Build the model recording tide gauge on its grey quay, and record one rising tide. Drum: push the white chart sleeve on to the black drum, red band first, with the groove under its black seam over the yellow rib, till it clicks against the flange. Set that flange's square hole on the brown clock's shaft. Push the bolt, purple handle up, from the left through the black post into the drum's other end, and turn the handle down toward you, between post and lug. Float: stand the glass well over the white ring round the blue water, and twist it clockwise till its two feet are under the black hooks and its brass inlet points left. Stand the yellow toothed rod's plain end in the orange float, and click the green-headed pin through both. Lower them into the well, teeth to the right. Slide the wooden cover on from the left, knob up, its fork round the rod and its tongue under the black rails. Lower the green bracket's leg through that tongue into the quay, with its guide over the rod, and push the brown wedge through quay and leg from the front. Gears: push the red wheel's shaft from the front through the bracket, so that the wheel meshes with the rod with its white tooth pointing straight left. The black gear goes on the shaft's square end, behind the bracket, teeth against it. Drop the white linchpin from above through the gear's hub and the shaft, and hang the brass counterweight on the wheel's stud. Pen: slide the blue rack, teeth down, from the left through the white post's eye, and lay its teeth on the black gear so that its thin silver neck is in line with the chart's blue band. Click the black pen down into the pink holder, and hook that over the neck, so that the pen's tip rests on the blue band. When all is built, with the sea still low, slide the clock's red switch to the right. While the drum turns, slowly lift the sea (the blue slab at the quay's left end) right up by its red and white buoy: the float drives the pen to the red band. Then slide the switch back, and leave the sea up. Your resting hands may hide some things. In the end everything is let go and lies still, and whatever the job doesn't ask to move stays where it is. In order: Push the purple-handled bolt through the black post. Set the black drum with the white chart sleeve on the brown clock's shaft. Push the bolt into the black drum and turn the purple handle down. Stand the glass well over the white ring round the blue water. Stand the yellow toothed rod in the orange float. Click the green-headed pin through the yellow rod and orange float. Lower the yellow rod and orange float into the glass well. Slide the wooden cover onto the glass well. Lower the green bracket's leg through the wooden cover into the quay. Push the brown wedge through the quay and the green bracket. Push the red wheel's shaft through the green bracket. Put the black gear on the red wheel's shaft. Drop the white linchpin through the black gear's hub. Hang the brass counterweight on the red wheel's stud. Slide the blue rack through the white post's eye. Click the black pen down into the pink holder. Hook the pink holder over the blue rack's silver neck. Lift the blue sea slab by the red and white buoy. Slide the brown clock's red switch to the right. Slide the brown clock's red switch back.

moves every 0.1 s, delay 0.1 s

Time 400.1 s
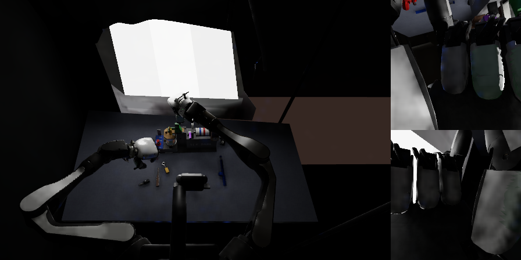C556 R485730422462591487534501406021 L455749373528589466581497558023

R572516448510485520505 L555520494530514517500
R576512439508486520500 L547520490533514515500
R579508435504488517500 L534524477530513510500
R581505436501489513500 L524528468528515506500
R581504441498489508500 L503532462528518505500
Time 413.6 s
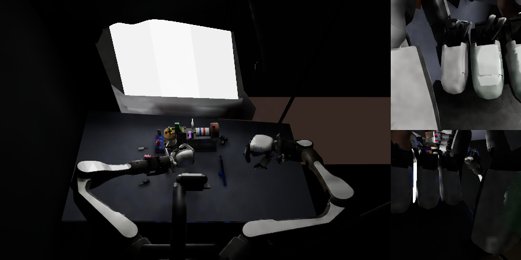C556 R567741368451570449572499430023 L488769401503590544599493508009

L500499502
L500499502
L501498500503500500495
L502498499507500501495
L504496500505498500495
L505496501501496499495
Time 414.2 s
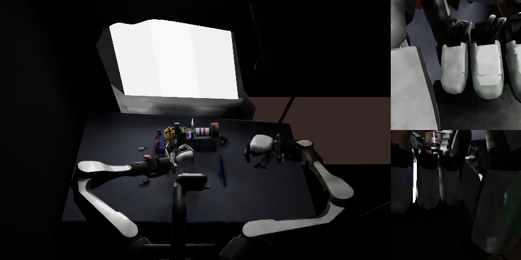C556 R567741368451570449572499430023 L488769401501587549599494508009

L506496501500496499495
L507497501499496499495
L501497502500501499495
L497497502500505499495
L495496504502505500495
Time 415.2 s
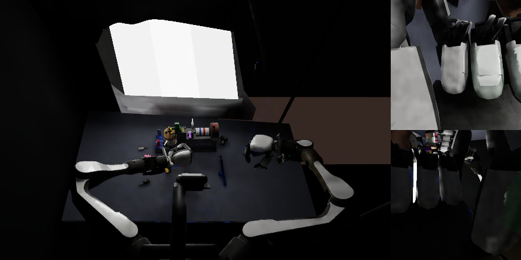C556 R567741368451570449572499430023 L486768402504587549600494502009

L508498501501495499495
L508499500500495499495
L507499499
L505499499
L504499499
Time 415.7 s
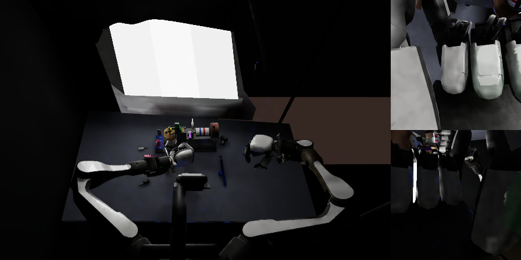C556 R567741368451570449572499430023 L487768402502587550599494508009

L504499499
L504499498
L503499499
L502499499
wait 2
L501499502499500500495
L501499504498500500495
L501498506
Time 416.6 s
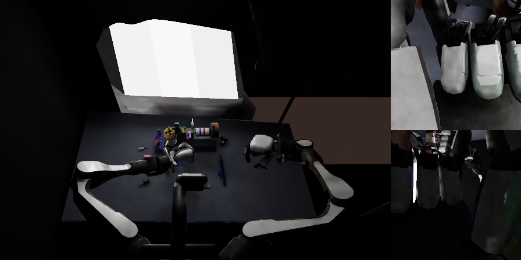C556 R567741368451570449572499430023 L487768403501587548599494508009

L499498508
L499499508
L499498509
L500500500500500500495
L500500500
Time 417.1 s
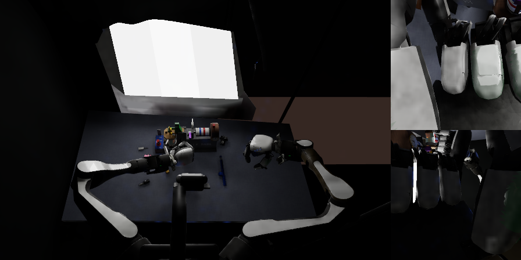C556 R567741368451570449572499430023 L487768403501588547599494508009

hold
hold
hold
L497497501500500500495
L495496502499499500495
L494496502499501500495
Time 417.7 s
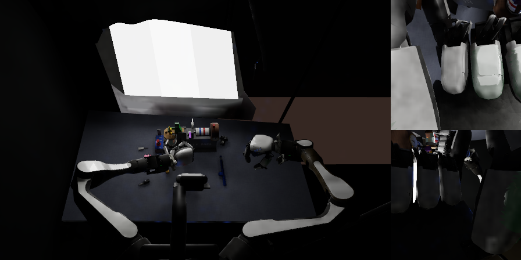C556 R567741368451570449572499430023 L487768403501589546600494508009

L494498502500504500495
L498498503501501501495
L503499502501497501495
L504499500
L504500499499497499495
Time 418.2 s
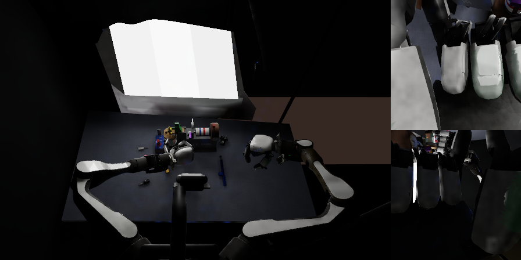C556 R567741368451570449572499430023 L487767404501589546600495508009

L504500501499495499495
L504500501499496499495
L502500502
L498500503500501500495
L495500503500502500495
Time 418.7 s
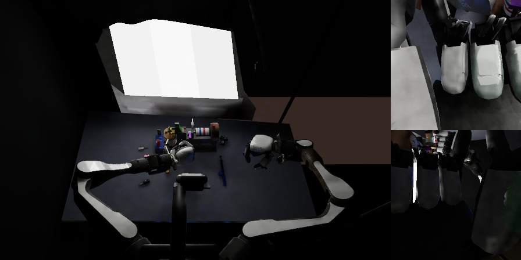C556 R567741368451570449572499430023 L487767404499589546599495512009

L493500504500503501495
L493501504
L495500504
L497501502
L497501501
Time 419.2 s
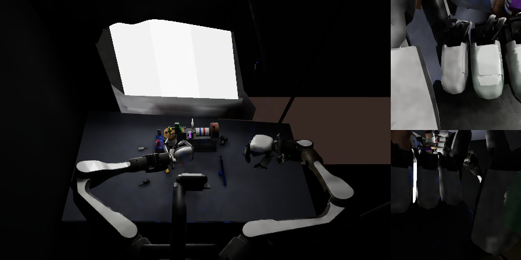C556 R567741368451570449572499430023 L487767404501589545600495508009

L498501501
hold
L501501501
L503502502501500499495
L502502504
L500502505502500500495
L499501507
L500500500500500500495
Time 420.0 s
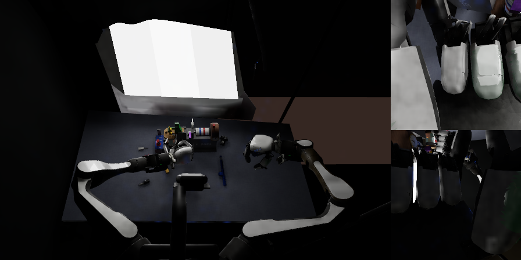C556 R567741368451570449572499430023 L487768405502588547600494508009

L500500500
hold
hold
L498496502
L496493503500498500495
L500493503
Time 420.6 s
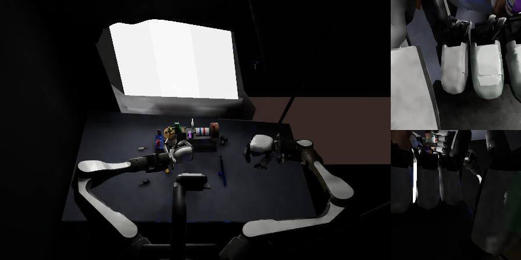C556 R567741368451570449572499430023 L487768405501589546600494508009

L504496502499500499495
L504497503
L502496505502501499495
L500497506
L498498507
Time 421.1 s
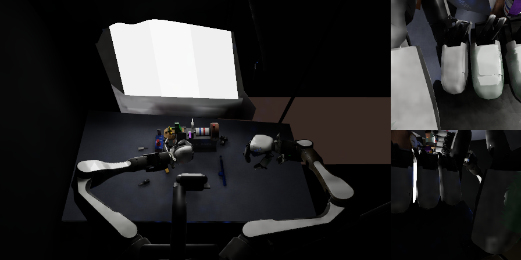C556 R567741368451570449572499430023 L487768405501589545599494509009

L499498506
L499498506
L499497505
L499497504
L499497504
L499497504
L499498504
L499498504
L496497504
L493497505502499501495
L494498504
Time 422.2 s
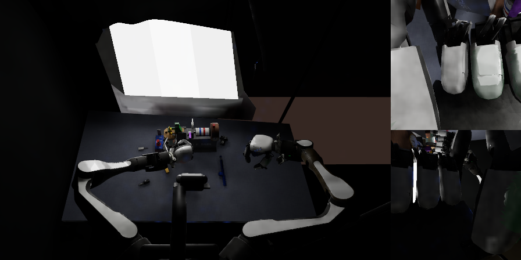C556 R567741368451570449572499430023 L487768406502589546599494508009

L496498504
L496498504
L496498504
L497498503
L497498502
